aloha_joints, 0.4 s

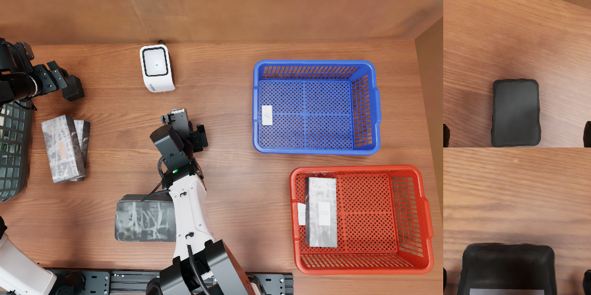R joints 26 118 65 -1 11 14, 452 -53 24, 64 12 -76, 18 -98 0, 85. L joints 6 136 120 -43 -10 -14, 583 323 111, 51 19 -84, 35 -94 0, 85. Camera 305 -196 699, 13 4 -99, 1 -100 -4
[0.103, 2.373, 2.103, -0.753, -0.172, -0.243, 0.88, 0.460, 2.059, 1.138, -0.015, 0.194, 0.240, 0.87]

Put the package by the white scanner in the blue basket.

[0.103, 2.373, 2.103, -0.753, -0.172, -0.243, 0.89, 0.460, 2.069, 1.174, -0.029, 0.194, 0.250, 0.88]
